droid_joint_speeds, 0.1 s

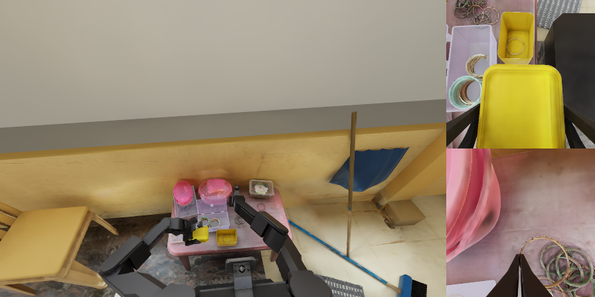R joints -50 2 60 -45 -62 -38 47, 603 -50 69, 39 7 -92, -9 -99 -12, 2. L joints 49 -52 -70 90 50 -51 -35, 373 186 168, 1 -58 -81, -100 -2 1, 89. Camera -49 53 1280, 70 -4 -71, -7 -100 -2

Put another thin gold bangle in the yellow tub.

[0.08, 0.27, 0.31, -1.18, 0.21, -0.90, 0.71, 1.00, 0.00, 0.00, 0.00, 0.00, 0.00, 0.00, 0.00, 0.52]
